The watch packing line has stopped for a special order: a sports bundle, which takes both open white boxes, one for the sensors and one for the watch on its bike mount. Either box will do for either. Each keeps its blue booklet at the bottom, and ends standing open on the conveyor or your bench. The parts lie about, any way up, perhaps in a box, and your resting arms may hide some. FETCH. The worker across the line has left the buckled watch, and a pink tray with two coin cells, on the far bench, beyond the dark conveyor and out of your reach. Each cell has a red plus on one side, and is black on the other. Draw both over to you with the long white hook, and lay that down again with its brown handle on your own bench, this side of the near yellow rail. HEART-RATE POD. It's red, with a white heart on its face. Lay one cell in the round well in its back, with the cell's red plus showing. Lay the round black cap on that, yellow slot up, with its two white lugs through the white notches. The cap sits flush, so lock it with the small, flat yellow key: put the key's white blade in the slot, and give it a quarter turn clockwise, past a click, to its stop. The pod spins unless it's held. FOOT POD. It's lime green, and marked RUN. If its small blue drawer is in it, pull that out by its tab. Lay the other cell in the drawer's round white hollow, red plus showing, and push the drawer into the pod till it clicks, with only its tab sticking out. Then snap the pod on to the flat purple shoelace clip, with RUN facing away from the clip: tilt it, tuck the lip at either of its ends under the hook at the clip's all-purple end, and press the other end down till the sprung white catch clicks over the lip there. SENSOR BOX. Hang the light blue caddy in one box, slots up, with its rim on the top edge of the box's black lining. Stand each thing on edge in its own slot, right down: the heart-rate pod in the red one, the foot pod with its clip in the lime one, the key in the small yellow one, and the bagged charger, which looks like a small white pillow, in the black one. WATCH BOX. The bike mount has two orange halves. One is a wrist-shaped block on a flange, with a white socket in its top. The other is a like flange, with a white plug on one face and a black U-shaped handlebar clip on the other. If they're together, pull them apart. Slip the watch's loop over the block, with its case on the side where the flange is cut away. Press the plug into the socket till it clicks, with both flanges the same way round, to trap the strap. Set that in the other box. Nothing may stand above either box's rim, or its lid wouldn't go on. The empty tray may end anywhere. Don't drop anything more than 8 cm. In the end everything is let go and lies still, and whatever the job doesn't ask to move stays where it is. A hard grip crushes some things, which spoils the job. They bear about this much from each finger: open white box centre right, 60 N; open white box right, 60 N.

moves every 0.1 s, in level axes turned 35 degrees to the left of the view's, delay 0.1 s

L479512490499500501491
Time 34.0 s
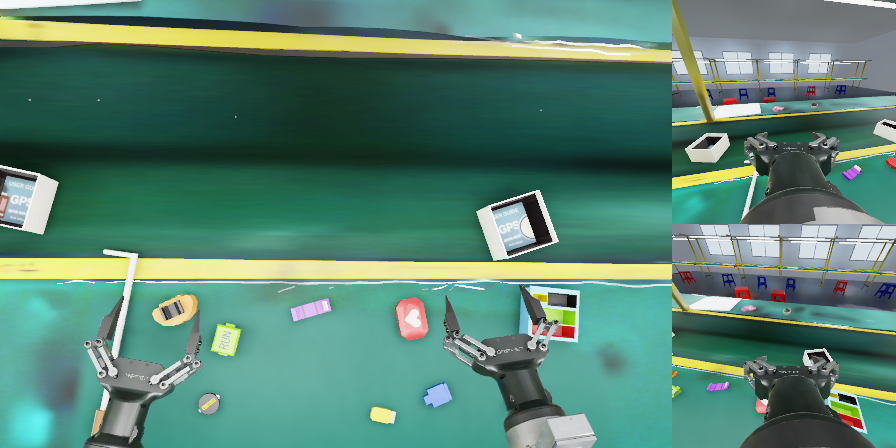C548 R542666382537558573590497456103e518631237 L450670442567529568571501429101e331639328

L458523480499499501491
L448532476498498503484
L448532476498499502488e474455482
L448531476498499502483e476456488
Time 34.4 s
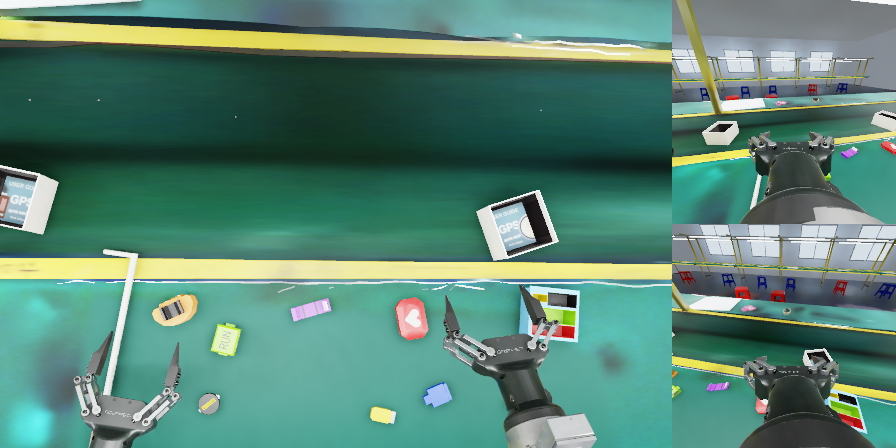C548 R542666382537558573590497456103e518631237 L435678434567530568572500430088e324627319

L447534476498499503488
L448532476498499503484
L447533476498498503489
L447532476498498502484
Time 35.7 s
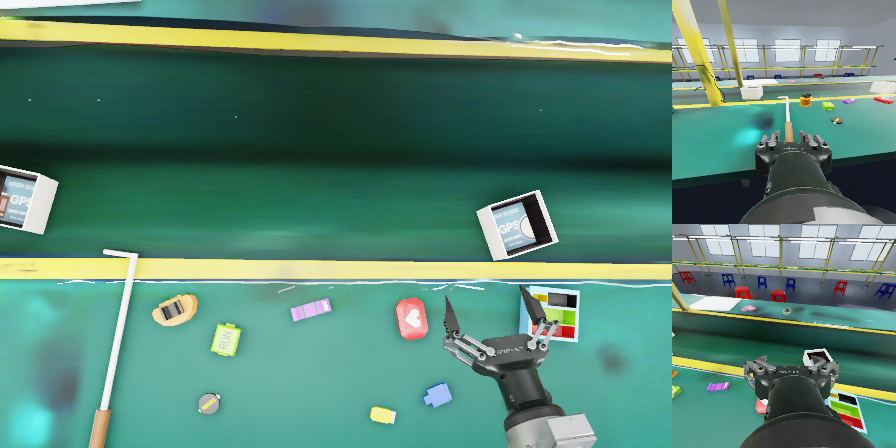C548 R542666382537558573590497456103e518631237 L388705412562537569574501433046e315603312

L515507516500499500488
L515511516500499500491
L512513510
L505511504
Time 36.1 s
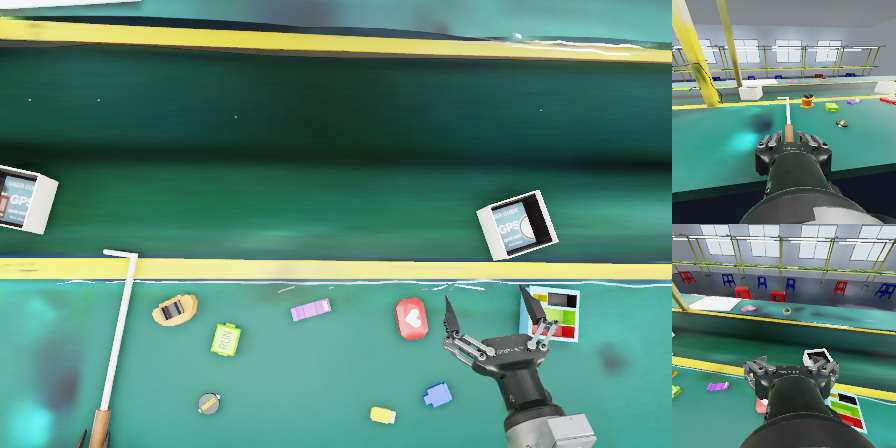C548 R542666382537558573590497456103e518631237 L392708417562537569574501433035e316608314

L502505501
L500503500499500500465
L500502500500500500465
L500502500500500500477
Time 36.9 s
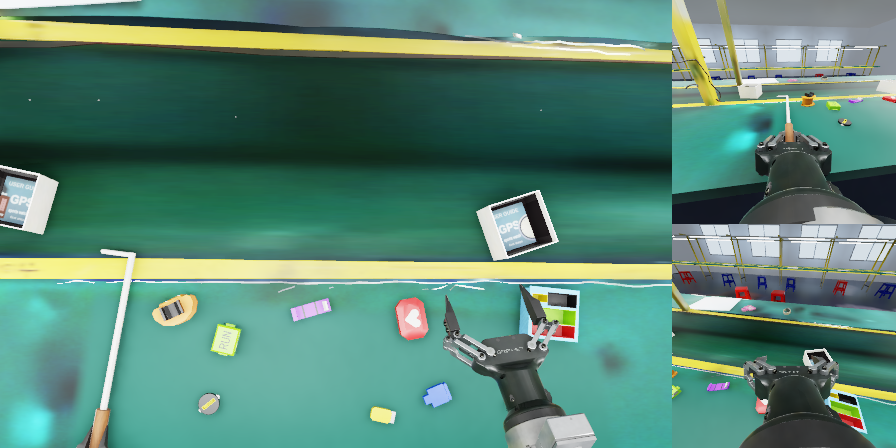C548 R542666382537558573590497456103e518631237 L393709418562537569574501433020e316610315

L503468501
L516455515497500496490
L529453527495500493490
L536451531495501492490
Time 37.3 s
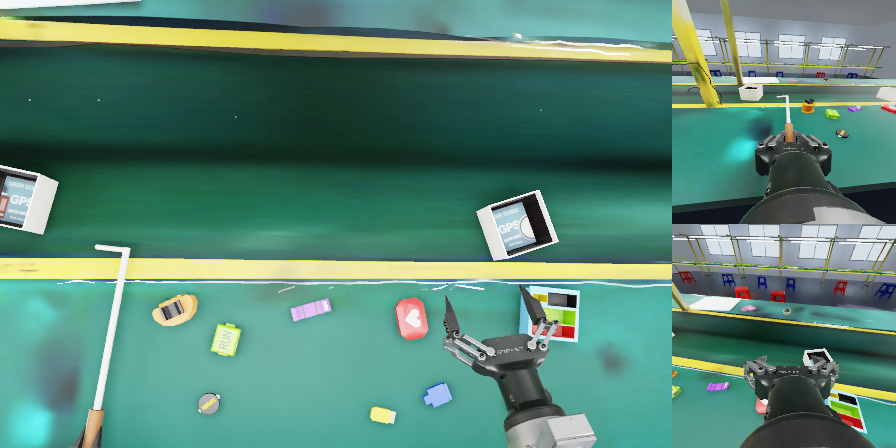C548 R542666382537558573590497456103e518631237 L396699421562540568575495435020e313604316

L535453529494501493490
L536455530493500492490
L538457533494500491490
L541470536493500491490
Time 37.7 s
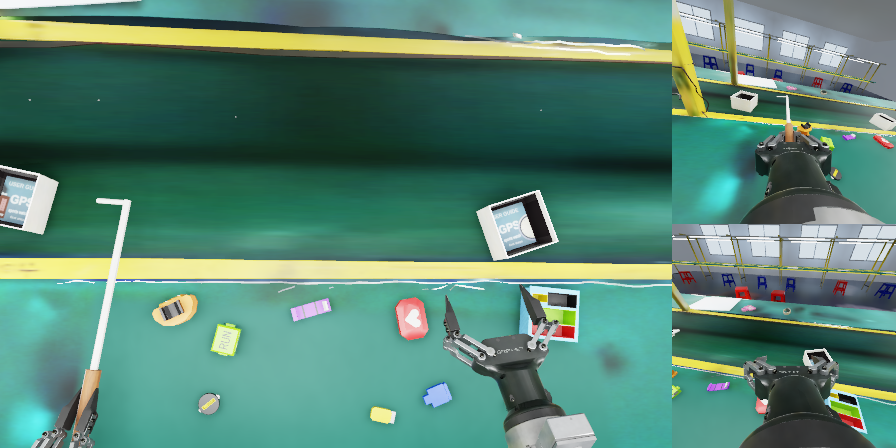C548 R542666382537558573590497456103e518631237 L410684433566542563574479437020e310606325

L543481539492500491490
L544488540491500490490
L542494540490499490490
L541497541490499491490
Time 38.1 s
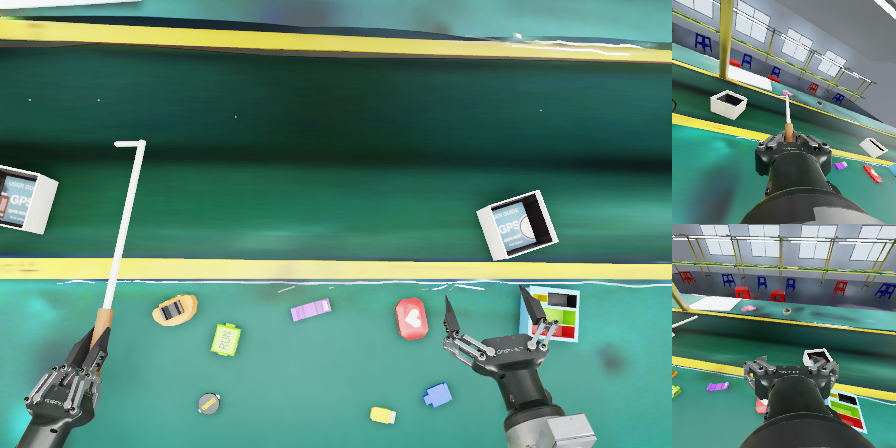C548 R542666382537558573590497456103e518631237 L427678448571541557571459442020e312622341

L541497540490499491490
L541497541490499491490e531539544
L541498541490499491490
L540498542490499490490
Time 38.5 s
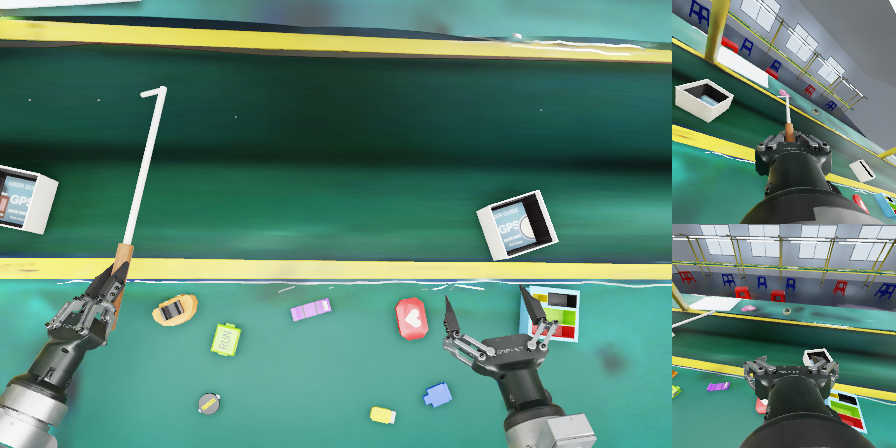C548 R542666382537558573590497456103e518631237 L445678463576541551564442451020e323638360

L540499541489499490490
L539500541489498491490e531513549
L540500541489498491490e530506550
L538502542490498492490
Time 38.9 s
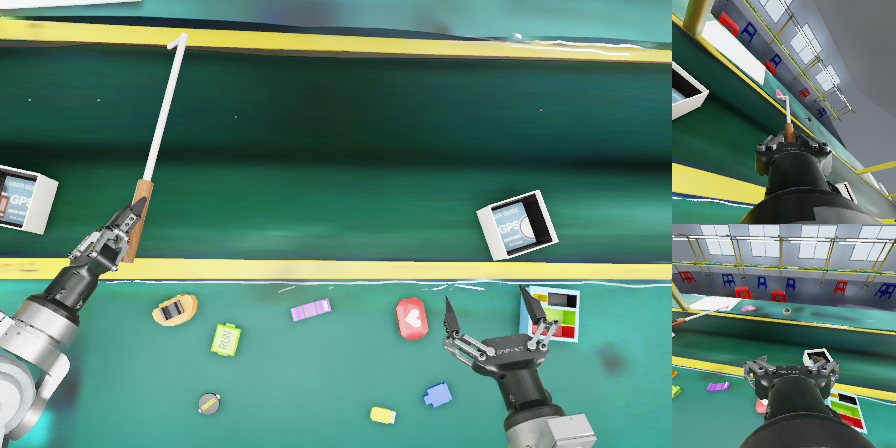C548 R542666382537558573590497456103e518631237 L463677479581537545555426462020e338648379

L539503542489498491490
L540506541489499491490e542503540
L539507541489499491490e541496542
L537510543489498491490
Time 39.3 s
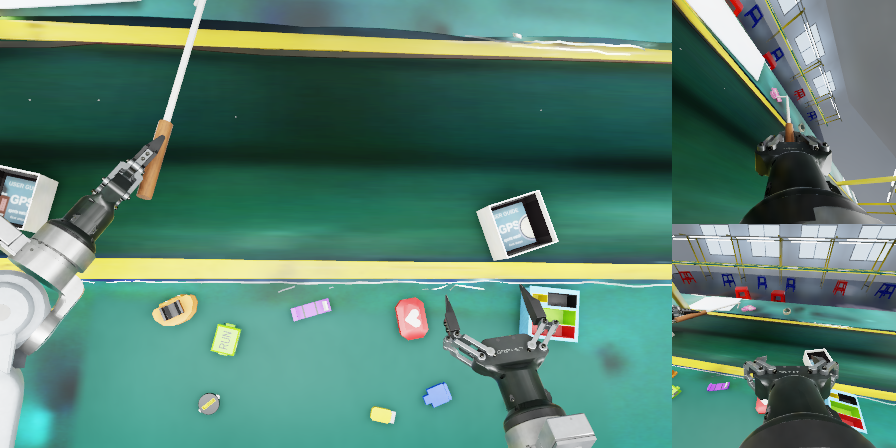C548 R542666382537558573590497456103e518631237 L481678494585533540545414476020e355650395

L539510541488498491490
L521508525492498495490e528493522
L503503511498498499490e504494510
L496503504
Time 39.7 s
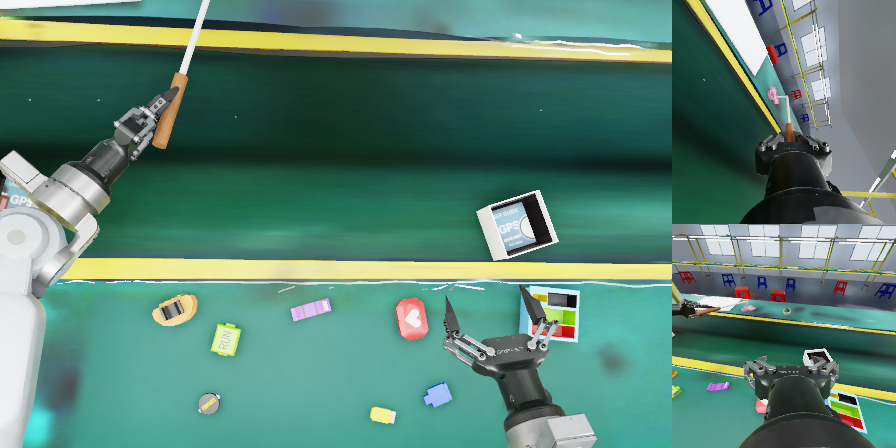C548 R542666382537558573590497456103e518631237 L493680506588530537537408487020e371649406

L500498501
L500497502
L499497502
L500497501
L500498501
hold
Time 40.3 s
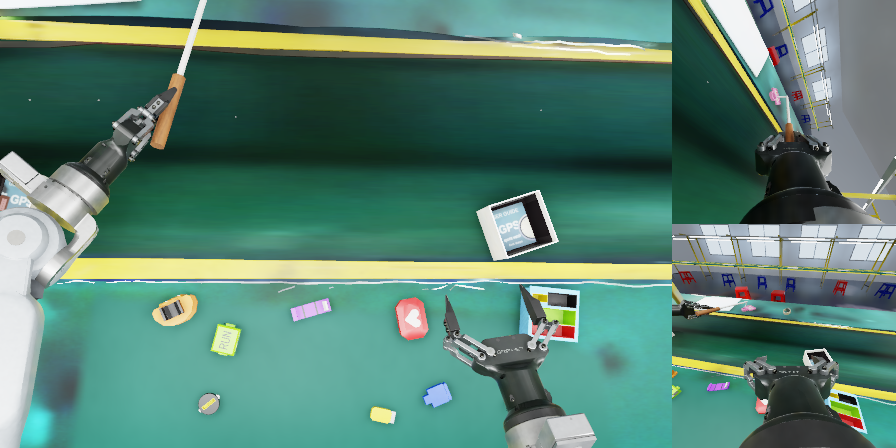C548 R542666382537558573590497456103e518631237 L493681506588530538537408487020e370648407

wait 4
L497506502
L495511504
L497518502
L500519500e498495507
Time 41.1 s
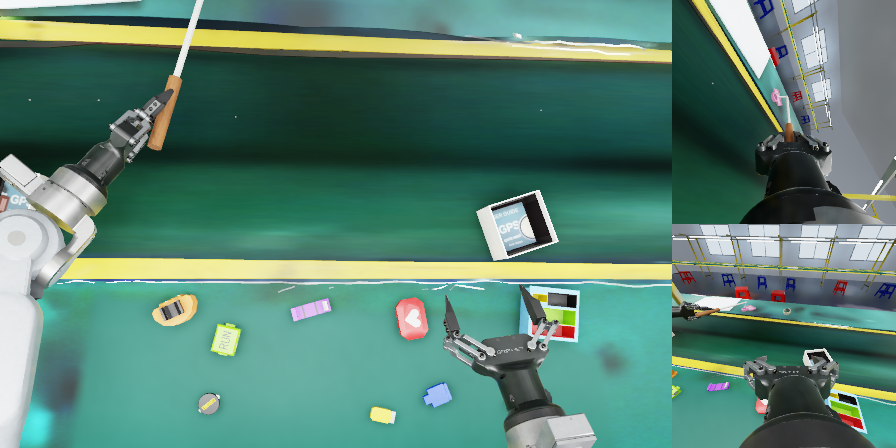C548 R542666382537558573590497456103e518631237 L491684507587529538537408487020e369648407

L500512493500499500490e490495503
L496505488
L496501480
L496500478
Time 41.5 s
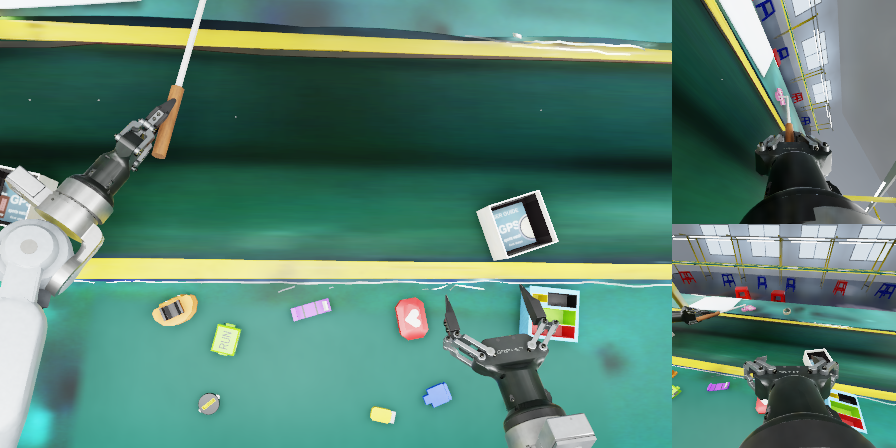C548 R542666382537558573590497456103e518631237 L490687505587529540537408488020e366647406

L493500475
L492500472e474497490
L492500469e473496490
L493500468
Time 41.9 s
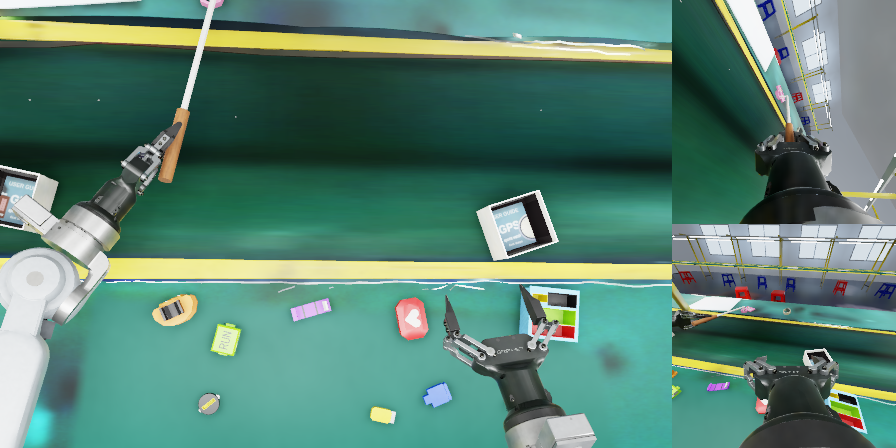C548 R542666382537558573590497456103e518631237 L486688495587529540537408488020e357648401

L494499467
L492499469
L492499470
L492499469
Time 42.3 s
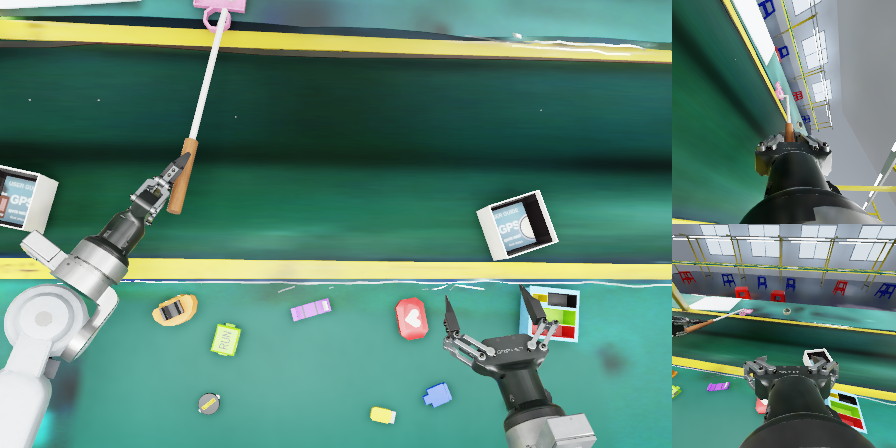C548 R542666382537558573590497456103e518631237 L483688483587529540537408488020e348647395

L491499468
L490499465
L490499462
L489499460
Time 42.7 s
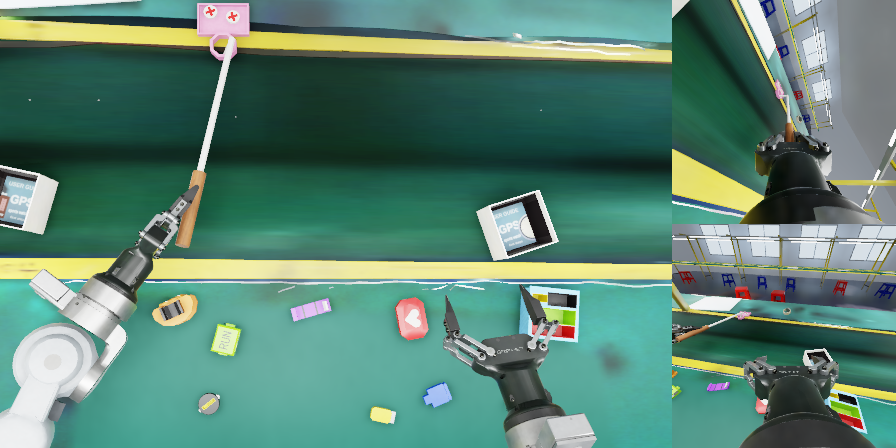C548 R542666382537558573590497456103e518631237 L478688470587530540537408488020e340646388

L489499459e480496473
L489498458e481496472
L489498458500501500490
L489498458
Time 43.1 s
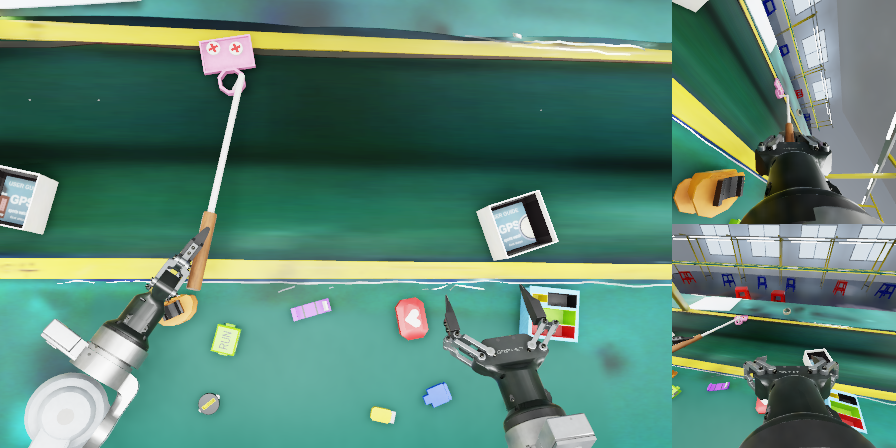C548 R542666382537558573590497456103e518631237 L472689454587530540537408488020e331643377

L489499459
L488499459
L487499460
L487499460e484487473
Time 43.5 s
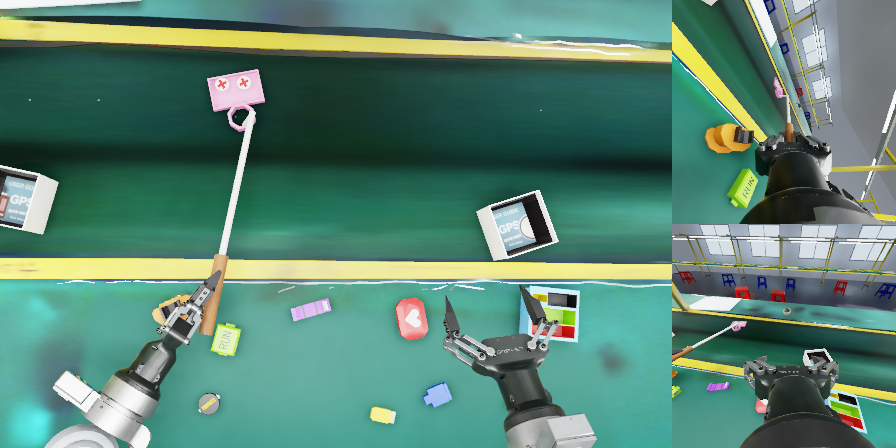C548 R542666382537558573590497456103e518631237 L467689438587530539538408487020e323638369

L486499460e485486472
L485499460
L484499461
L484499461
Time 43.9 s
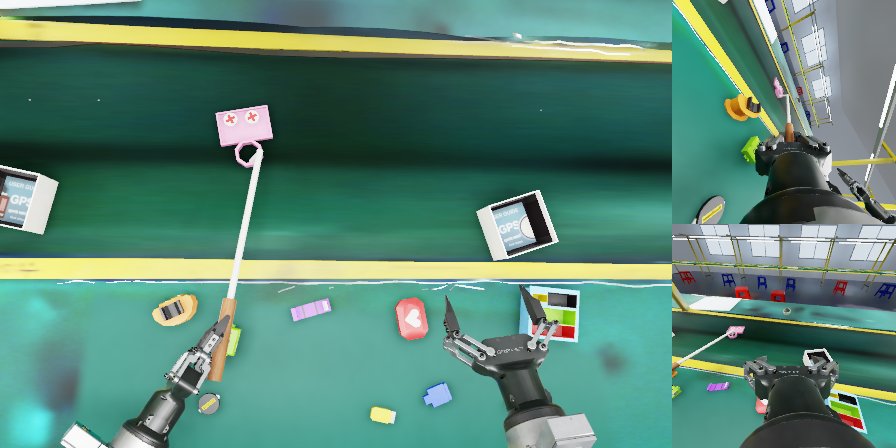C548 R542666382537558573590497456103e518631237 L460689422587530539538408487020e316631359

L483499462
L483499461
L483499461
L483500460
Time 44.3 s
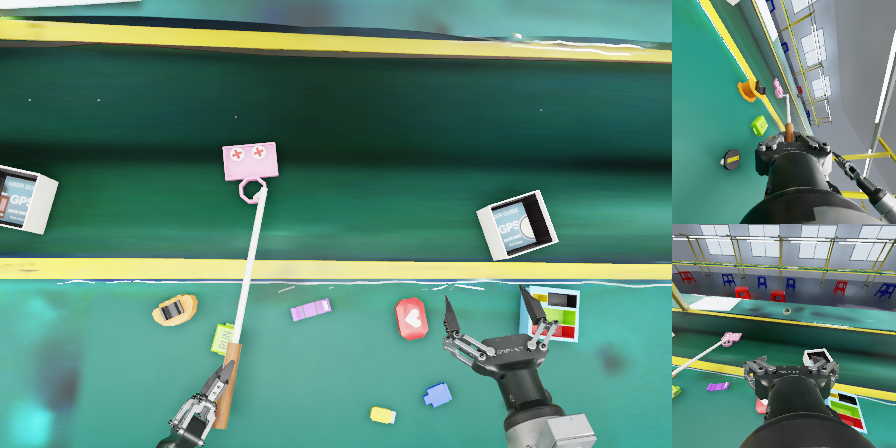C548 R542666382537558573590497456103e518631237 L453689408587530539538408487020e311623351

L486500466e493482479
L489500471e495486481
L491499479
L492499482
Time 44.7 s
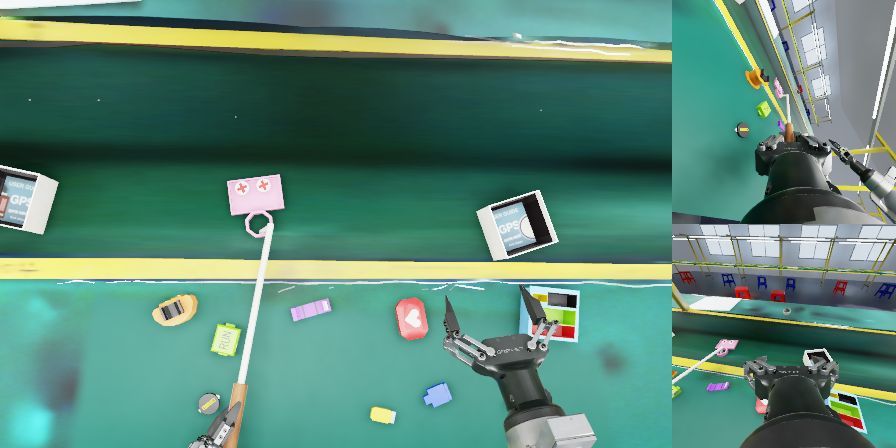C548 R542666382537558573590497456103e518631237 L447689395587530539537408487020e308615344

L496500488
L500500494
L501499498
L501499498
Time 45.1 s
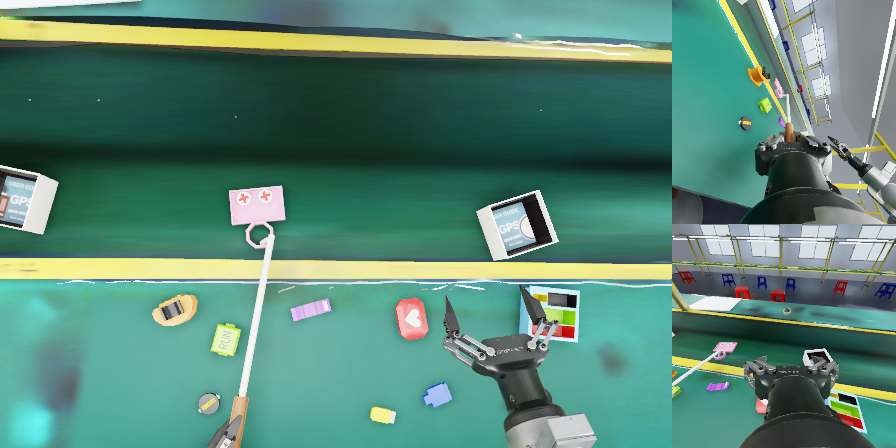C548 R542666382537558573590497456103e518631237 L445689392587530539537408487020e307613343

L501499498
L501499498
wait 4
L502491503
L504481507
L518473517501501499490
L532472523501502499490
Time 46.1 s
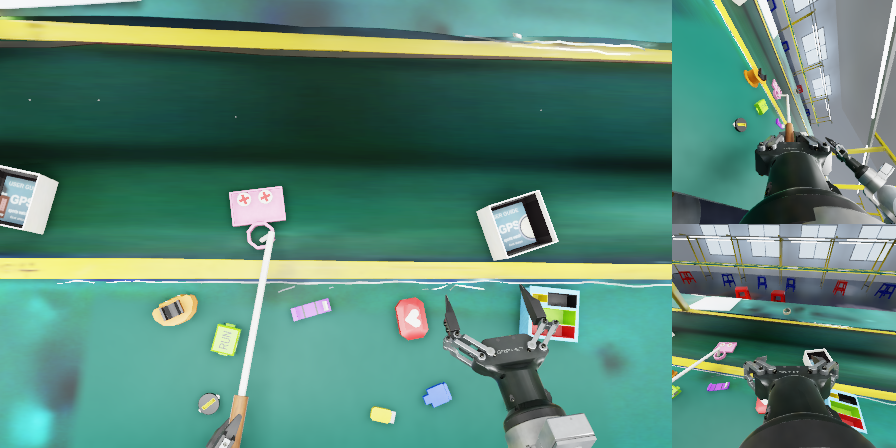C548 R542666382537558573590497456103e518631237 L447685393587531539538408488020e307613344

L541470529501502499490
L544472529501502499490
L546476529501503499490
L546480530
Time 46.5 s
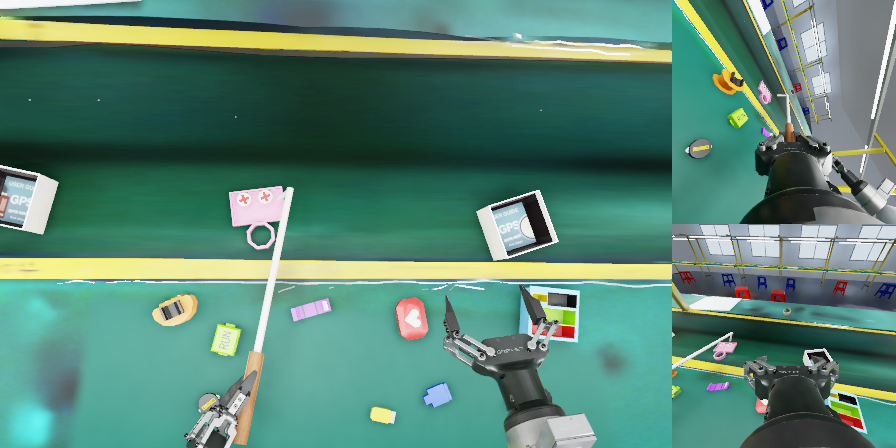C548 R542666382537558573590497456103e518631237 L463676404588531536538408487020e312625351

L547487532501502499490e538549517
L548494531e544548517
L546499532500502499490
L546500531
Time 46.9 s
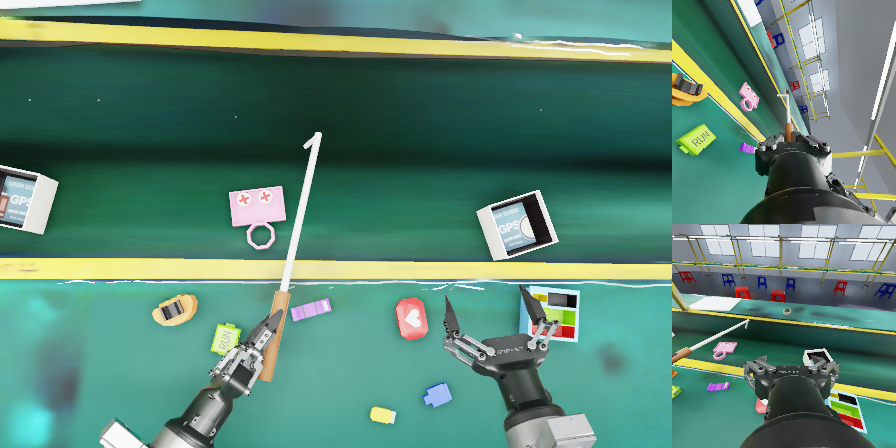C548 R542666382537558573590497456103e518631237 L482671416589530534536408485020e328643359

L546502533501502500490
L547501532
L546502534500502501490
L546502532
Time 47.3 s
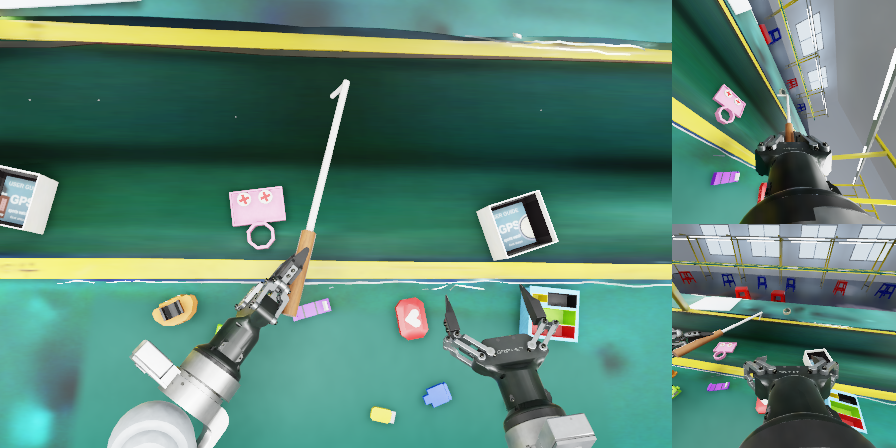C548 R542666382537558573590497456103e518631237 L501671428590529531535408484020e347655371

L546502534500501500490e553514523
L546503532500502500490e553510522
L545503534500502501490
L545503535
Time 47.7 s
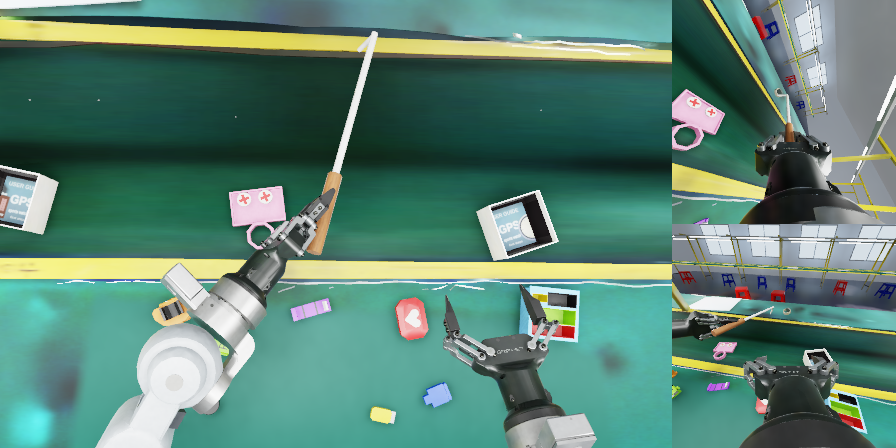C548 R542666382537558573590497456103e518631237 L521670441591529528535408483020e369660381

L546504533500502501490
L546506532
L545509534499502500490
L546511532e544480534
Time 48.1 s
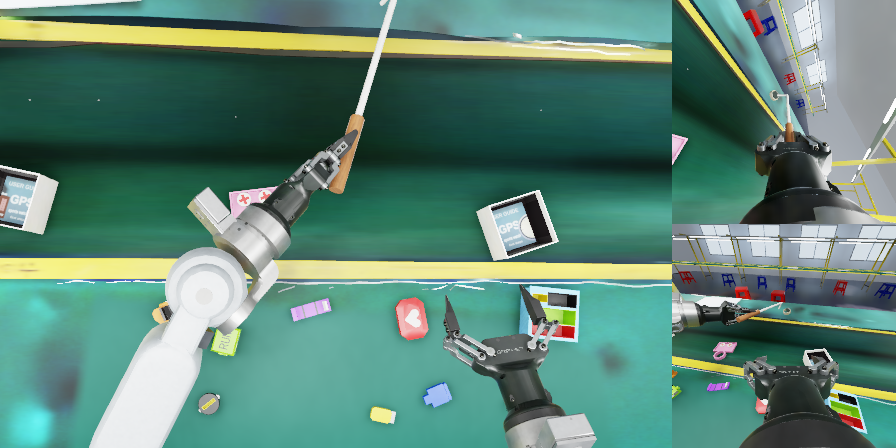C548 R542666382537558573590497456103e518631237 L540671453592529526534408481020e389658392

L544513535500501502490e544474535
L544512535500501502490
L525510521
L505509509
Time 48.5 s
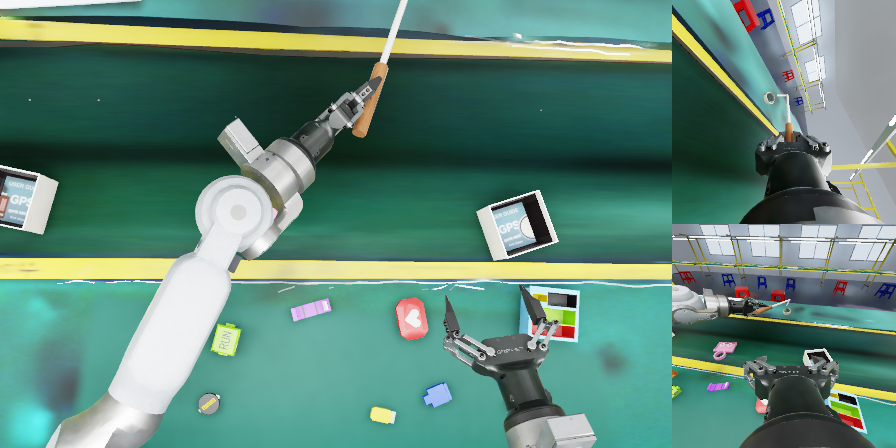C548 R542666382537558573590497456103e518631237 L558673465593529523533408481020e406650403

L498506503
hold
hold
hold
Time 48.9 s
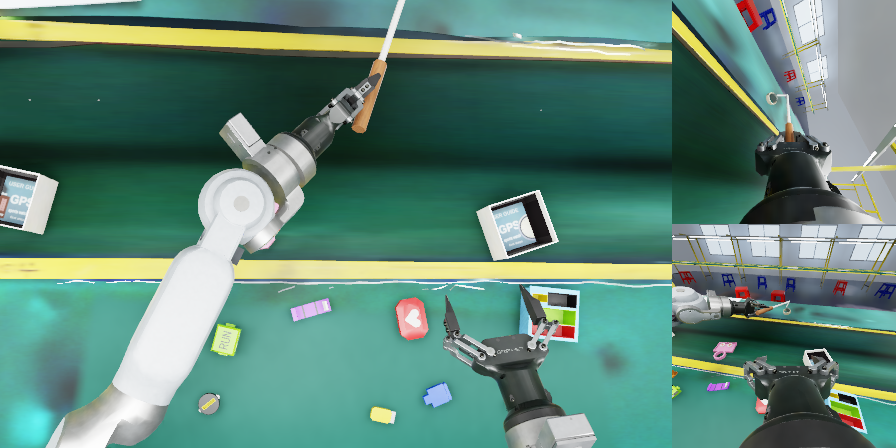C548 R542666382537558573590497456103e518631237 L559675466592530524535408482020e408648404

hold
L499504500
L498510499500501500490
L498517499
L498520500e497495508
L499519500e498494509
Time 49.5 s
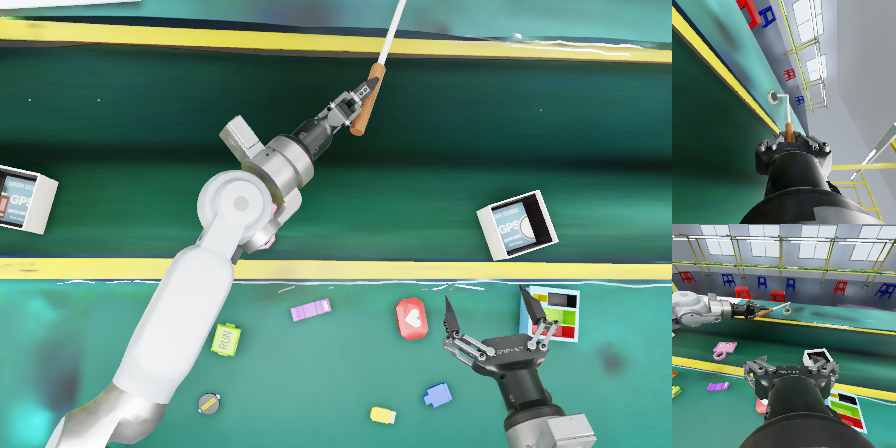C548 R542666382537558573590497456103e518631237 L558679466593530522534408481020e408648404

L500518501
L500518501
L500518500
L495510497
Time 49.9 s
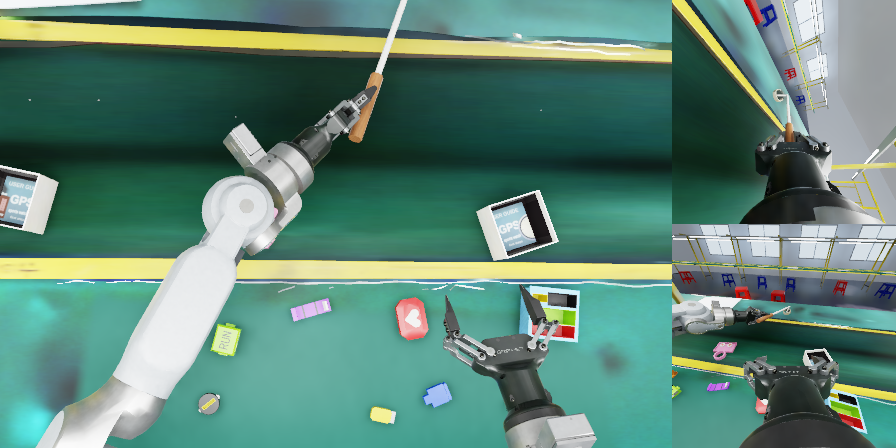C548 R542666382537558573590497456103e518631237 L558686466593530522534408481020e408647406

L490503492e484503503
L487501489e478504503
L487501487
L484500482
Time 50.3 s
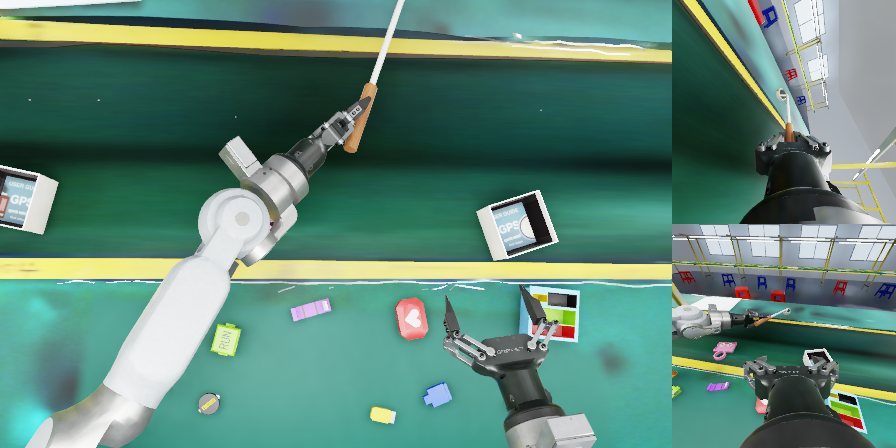C548 R542666382537558573590497456103e518631237 L554687463593530523535408481020e402648406

L480500479
L478500478
L477499478
L476498478
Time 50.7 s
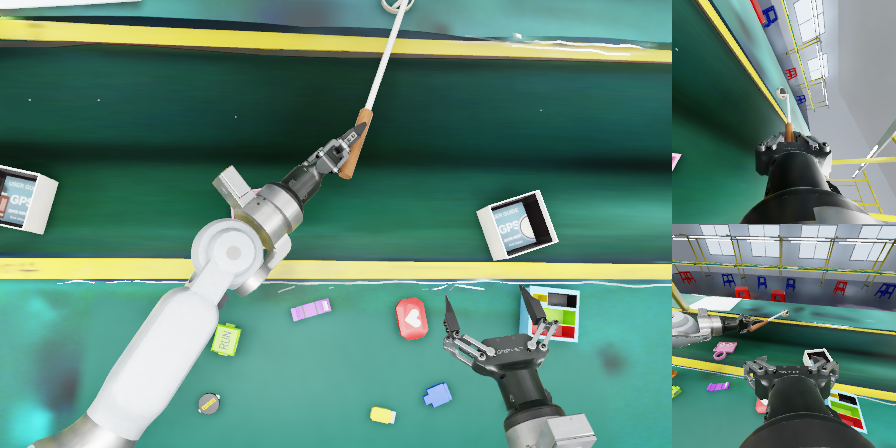C548 R542666382537558573590497456103e518631237 L546688455593530523535408481020e392652403

L477498478
L477498478
L477498478
L476498478
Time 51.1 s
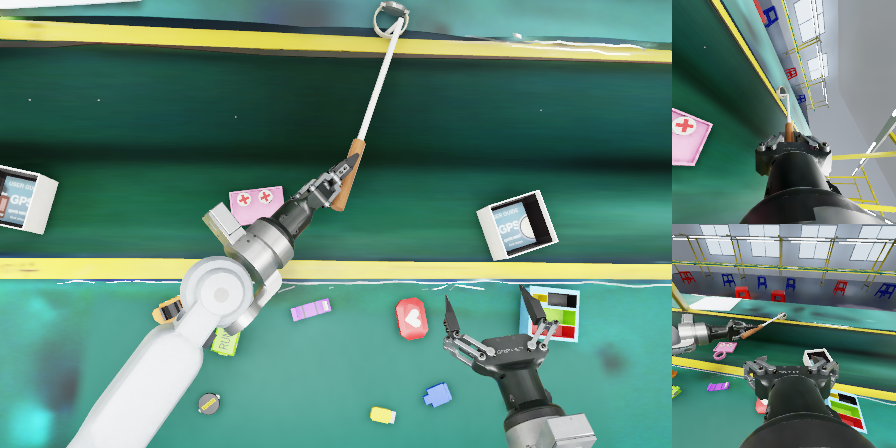C548 R542666382537558573590497456103e518631237 L536688447593530522535408481020e379654399

L475498477
L472498474
L469499471
L468499470
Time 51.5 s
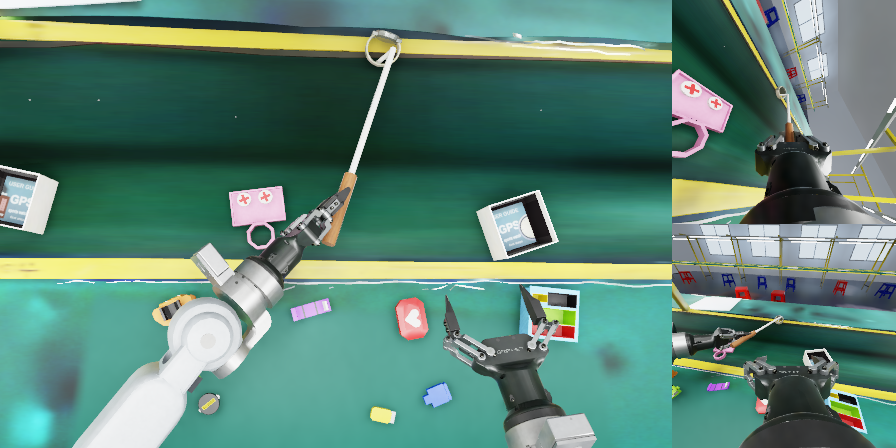C548 R542666382537558573590497456103e518631237 L525688437593530523535408481020e367655394

L468498470
L468497470e466496478
L468497470e466495477
L468498470
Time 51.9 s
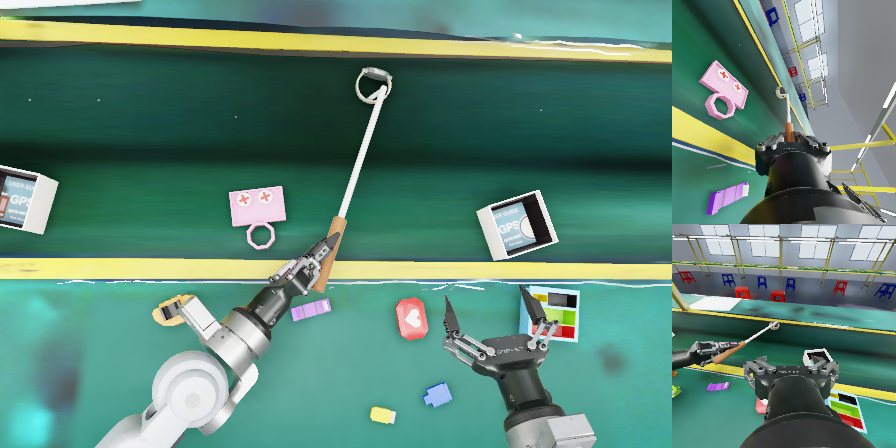C548 R542666382537558573590497456103e518631237 L511689425593530522535408481020e352653387

L468498471
L468498470
L467499471
L468498471
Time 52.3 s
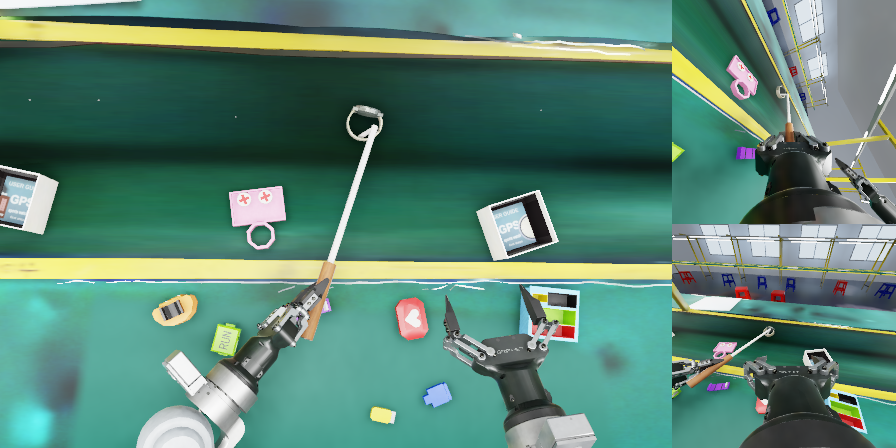C548 R542666382537558573590497456103e518631237 L498689413593530522535408481020e339648381

L468499471e470483480
L468499470e471481480
L467499471
L468499472
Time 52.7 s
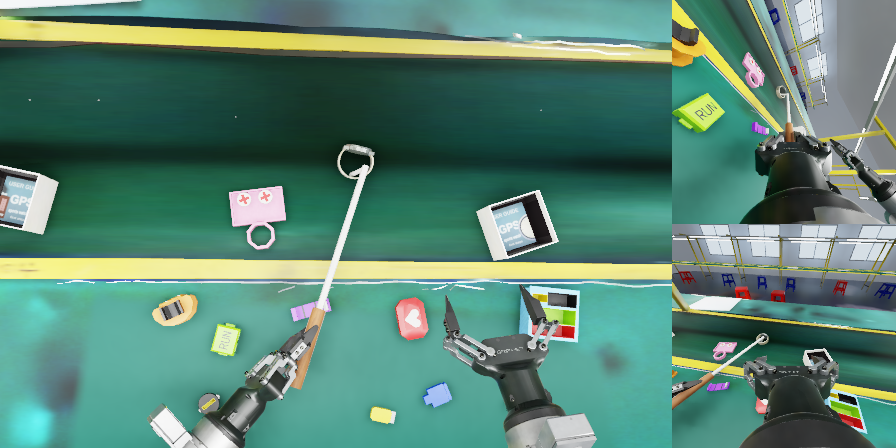C548 R542666382537558573590497456103e518631237 L484689401593530522534408481020e326640374

L467500471
L471500475
L476500478
L481499483e487485490
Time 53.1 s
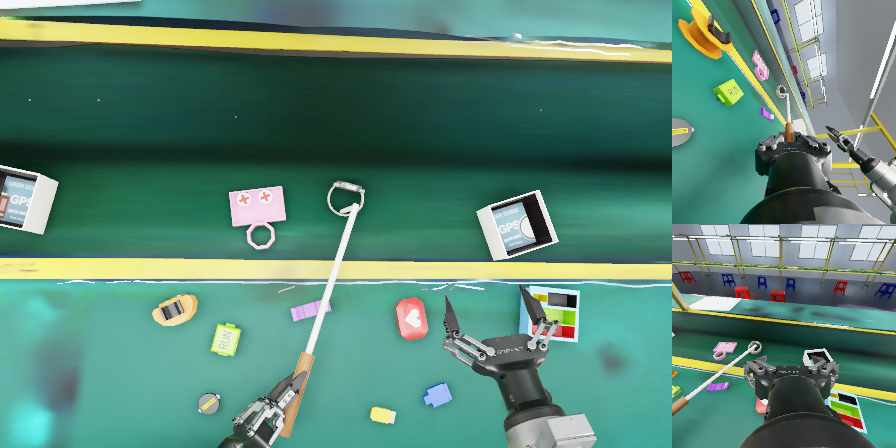C548 R542666382537558573590497456103e518631237 L472689390593530522534408481020e317630371

L484500486e489487490
L491500494
L497500499
hold
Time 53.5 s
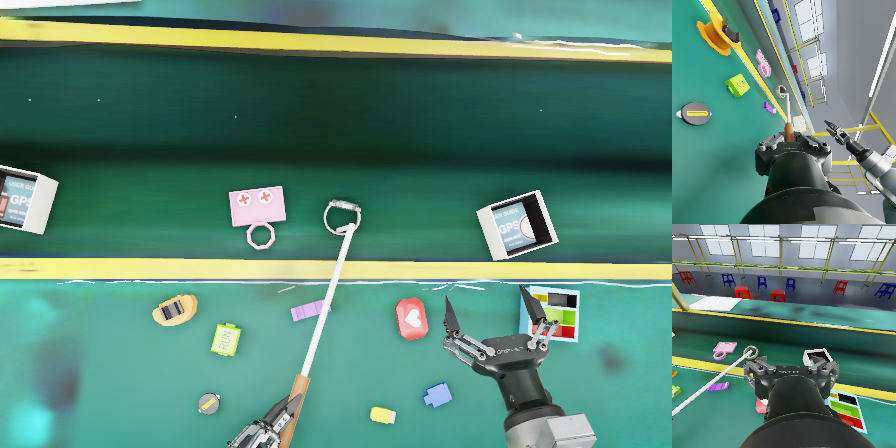C548 R542666382537558573590497456103e519629236 L467689385593530522534408481020e314626369

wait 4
R504502495502490489491 L502490502
R509505491504479477491 L505480505
R511516482501476473484e537420481 L505468504
R512517481501476474488 L503463502
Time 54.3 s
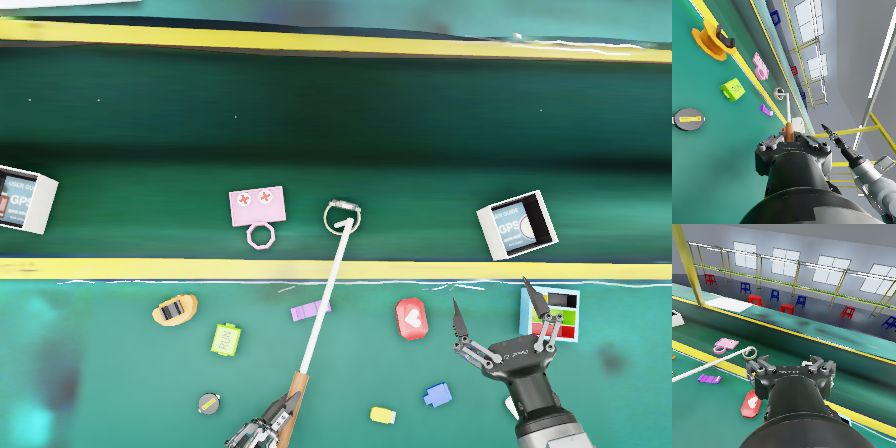C548 R543664382533544583594479473094e525615231 L468684387592531523535408481020e313624371

R512516482501476474484 L482474508508500505490
R514516483502477473489 L463488517516500510490
R514515484503477474484 L455497518517500513490
R516515483502478474489 L455498518517499512490e489446523
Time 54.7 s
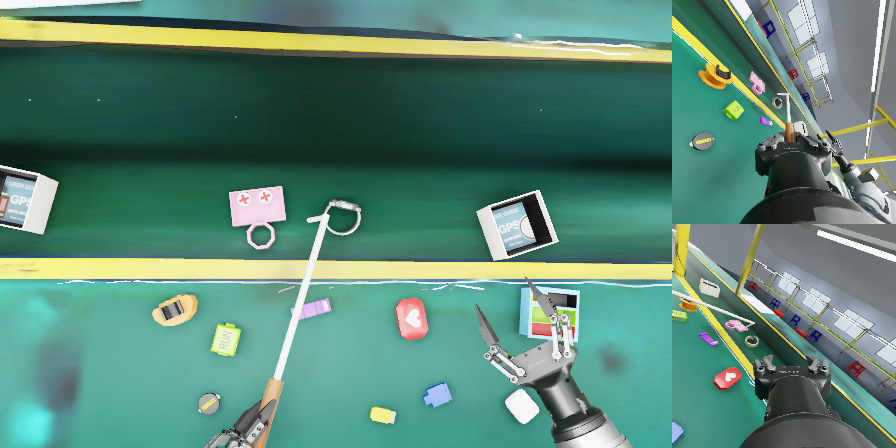C548 R545667376515528595582443504076e535595231 L458676392589536528544416468020e308609379

R517514483503478473484 L455498517517499512490e494448522
R517511485504477473489 L454501518517499513490
R520511486504478474488 L455500519517499513490
R521509487504479474493 L454501518516499513490e504458516
